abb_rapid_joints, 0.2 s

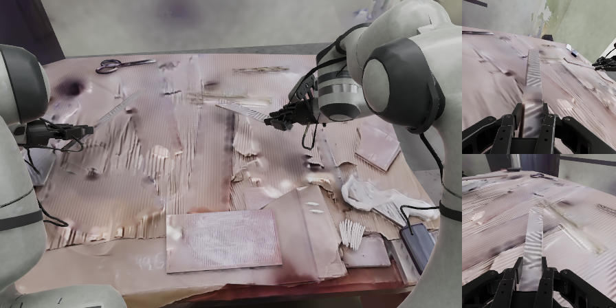R joints 16 31 -11 -114 101 134 -134, 669 -123 112, 45 70 -56, 83 -56 -3, 33. L joints 9 34 26 -113 -87 103 116, 617 444 141, 53 -73 -43, -62 -68 38, 36. Camera -113 46 838, 66 -3 -75, -5 -100 0
T_ROB_R: MoveAbsJ [16.0,31.4,-11.5,-114.5,100.8,134.3,-133.6], vmax, fine, tool0;
T_ROB_R: g_MoveTo 32.6;
T_ROB_L: MoveAbsJ [8.6,34.0,26.4,-113.0,-87.1,102.6,116.2], vmax, fine, tool0;
T_ROB_L: g_MoveTo 36.2;

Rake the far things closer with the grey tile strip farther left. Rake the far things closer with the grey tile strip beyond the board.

T_ROB_R: MoveAbsJ [18.2,32.5,-11.3,-110.7,102.2,141.6,-127.0], vmax, fine, tool0;
T_ROB_R: g_MoveTo 0.0;
T_ROB_L: MoveAbsJ [8.4,35.3,25.6,-109.7,-90.4,104.1,104.0], vmax, fine, tool0;
T_ROB_L: g_MoveTo 0.0;
